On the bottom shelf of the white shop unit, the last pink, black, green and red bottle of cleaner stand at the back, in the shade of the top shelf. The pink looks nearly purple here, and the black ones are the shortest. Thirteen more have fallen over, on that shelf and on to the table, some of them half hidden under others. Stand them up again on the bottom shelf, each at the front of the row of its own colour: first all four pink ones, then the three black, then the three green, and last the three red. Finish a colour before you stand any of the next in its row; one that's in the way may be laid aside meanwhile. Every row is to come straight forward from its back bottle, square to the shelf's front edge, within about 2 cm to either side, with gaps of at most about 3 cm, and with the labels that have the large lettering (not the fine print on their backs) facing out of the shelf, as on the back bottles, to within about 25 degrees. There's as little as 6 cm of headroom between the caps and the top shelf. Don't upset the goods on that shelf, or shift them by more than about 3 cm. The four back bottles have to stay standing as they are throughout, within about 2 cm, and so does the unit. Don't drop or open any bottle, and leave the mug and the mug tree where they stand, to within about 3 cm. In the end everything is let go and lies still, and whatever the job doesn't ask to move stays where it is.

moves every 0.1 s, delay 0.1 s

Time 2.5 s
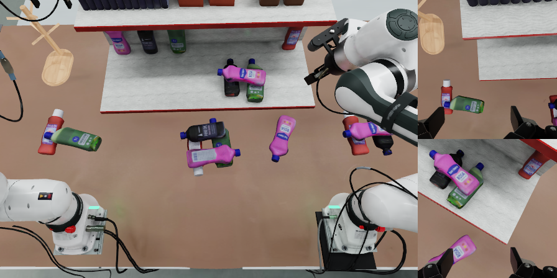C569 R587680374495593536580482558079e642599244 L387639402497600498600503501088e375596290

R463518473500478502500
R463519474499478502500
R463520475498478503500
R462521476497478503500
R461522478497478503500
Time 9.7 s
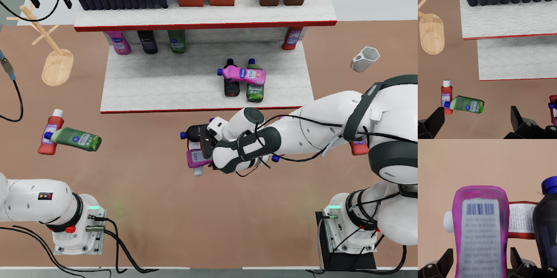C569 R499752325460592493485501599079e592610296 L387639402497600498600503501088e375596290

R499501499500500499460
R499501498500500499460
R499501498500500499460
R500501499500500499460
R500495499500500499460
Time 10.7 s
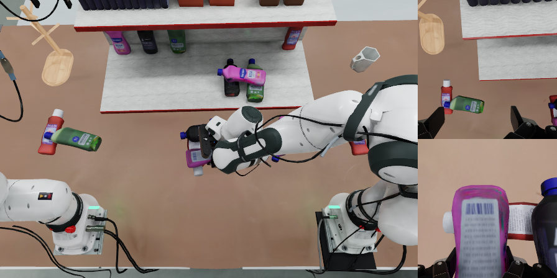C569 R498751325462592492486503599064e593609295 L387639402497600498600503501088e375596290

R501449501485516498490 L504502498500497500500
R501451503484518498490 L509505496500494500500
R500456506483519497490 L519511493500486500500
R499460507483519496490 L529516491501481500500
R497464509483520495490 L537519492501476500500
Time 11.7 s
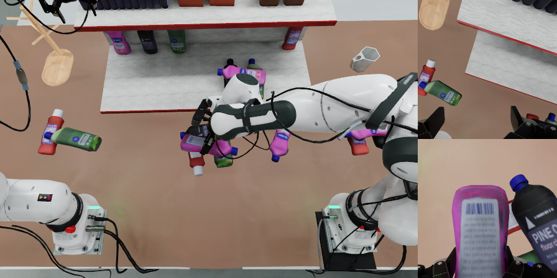C569 R495733329464589472531540586064e598606295 L403648401497600497592504540088e377596290

R490478518483520491490 L535517493504472497500
R489479519483520491490 L535516492504471496500
R488480519483520490490 L533516489504471495500
R488479519483520490490 L532515487505472495500
R488478519483520490490 L530514485505472494500
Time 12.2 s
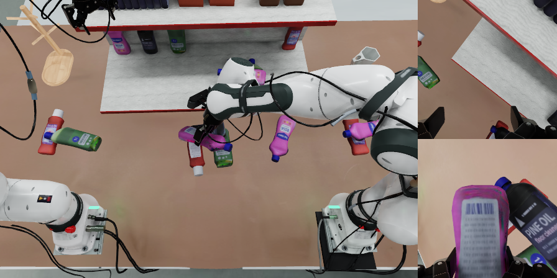C569 R492729334465586463556551565064e596609299 L416656401501600500572500569088e379596288

R488477519484520490490 L530513482505472494500
R488476518484520490490 L528512480505472493500
R488475518483520490490 L527511479505472492500
R488474517483520490490 L525511477505472491500
R487473517483521490490 L523511475505473490500
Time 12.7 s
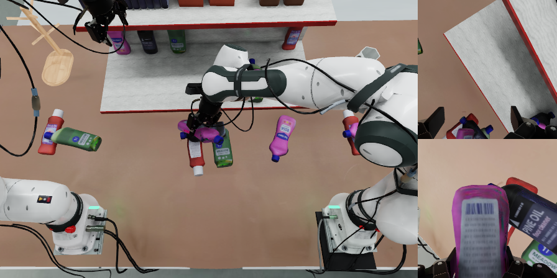C569 R488725341467582454578551536064e593613304 L429662397508599506541491591088e379594281

R486473517482521490490 L522510474505473489500
R486472516482521490490 L520510472505473489500
R485472515482521490490 L518509471504474488500
R485471516482521490490 L517508470504474487500
R485471515482521490490 L516507469504475485500
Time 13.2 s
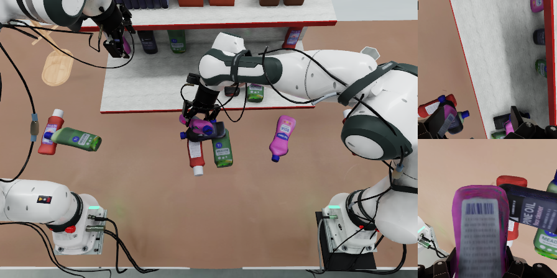C569 R485721346466579449590544509064e591617308 L437666391518598513512485598088e379594272

R485470515481520490490 L514506469504475484500
R485469516481520490490 L512506468503476483500
R485469516481520490490 L511505468502476482500
R485469516482520490490 L510505469502477481500
R485468516482520490490 L509504469501478481500
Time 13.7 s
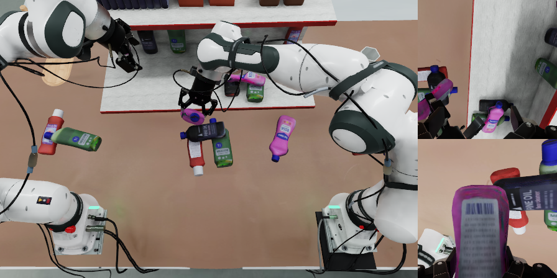C569 R481716351464574442593528478064e588622313 L444669383533592521480485597088e378594258

R485468515481520490490 L508503469501479480500
R486467515481520490490 L507502469500480479500
R486467515481519490490 L506501470499481478500
R487466515481519490490 L504501470498482477500
R486466515480519490490 L503500471497483476500
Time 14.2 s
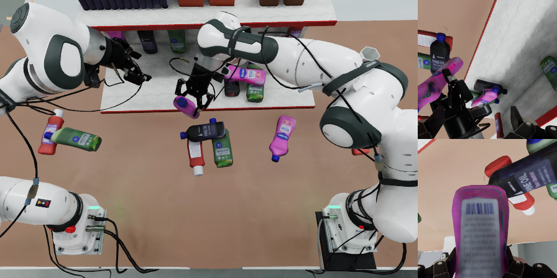C569 R477710357460567438586505450064e587628318 L450672374551580530453497588088e374597245

R486465515480519490490 L503500471497485475500
R487465516480518490490 L504499471497487475500
R487465516480518490490 L504499472497489475500
R487465516480518490490 L505500475496491475500
R487465516480517490490 L506500478496492475500
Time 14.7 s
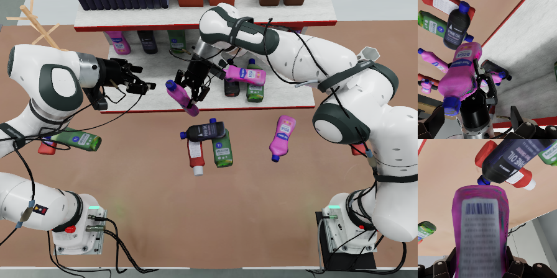C569 R473704362454560434571480432064e586633322 L453674366569563536441520578088e366600240

R490469511484512493490 L503499484497495482500
R493474506489507497490 L504500491499497489500
R495478503493504500490 L506499497501498494500
R496479500495502501490 L508498500502499496500
R497478499496502501490 L508501501502499497500
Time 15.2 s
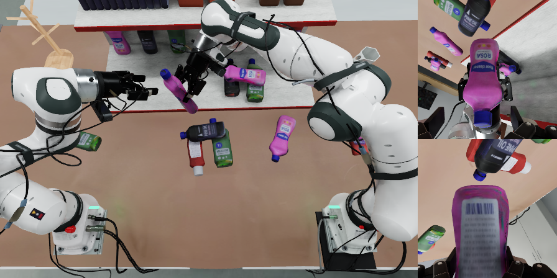C569 R472702365452557433562469428064e585637325 L456675363576553537442532575088e362600240

R497478499496501501490 L509504503
R498480500497501501490 L510506504
R500486500 L511507505
R501494501 L511505506
R501499500 L510502506
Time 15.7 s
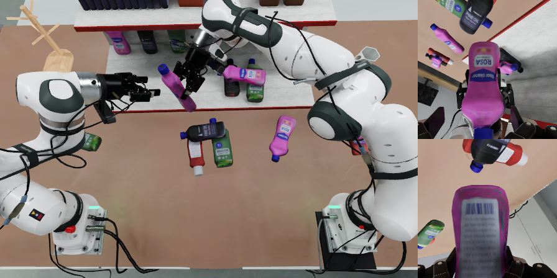C569 R471697365450554432562467429064e586637325 L457677363577551537442533575088e362599242

R501501499 L508499506
R500501498 L507498505
R500501498 L506498504
R500501498 L505498503
R500501498 L504500502
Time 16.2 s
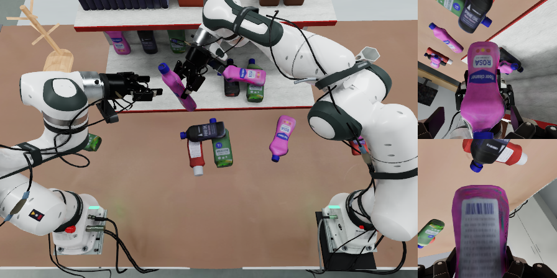C569 R471696365450554432562467429064e586637325 L459677364577551538442532575088e363598244

R500501498 L502500501
R500501498
R500501498
hold
hold
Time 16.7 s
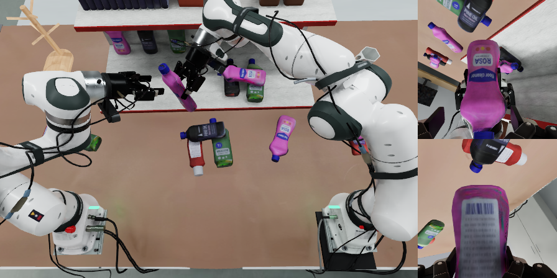C569 R471697365450554432562466429064e586637325 L460677365577551538442532575088e363598245

hold
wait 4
L501503502
L503507505500499499500
L509514509500499498500
L514520512500498498500
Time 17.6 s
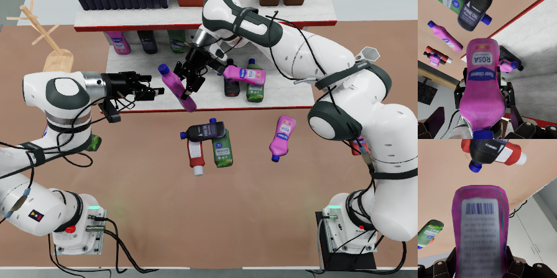C569 R471697365451554432562466429064e586637325 L460677365577550539442532575088e364597246

L519522515
L522521517
L522517517
L520514518
L516512517
